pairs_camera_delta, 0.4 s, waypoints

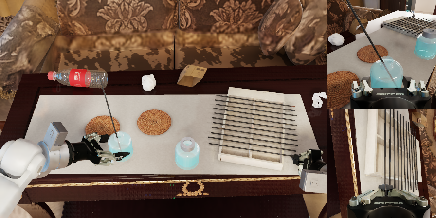R 363 133 1034, -12 -13 98, 10 -99 -12, 2. L -123 108 1078, 72 -3 70, 58 58 -57, 68. Camera 886, -2 -69 -72

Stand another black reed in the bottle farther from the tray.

R: position x=-3 y=-82 z=-51 rotation rx=+4.3 ry=+0.4 rz=-7.7 grip=-2 | L: rotation rx=-0.1 ry=-0.1 rz=+0.0 grip=-10
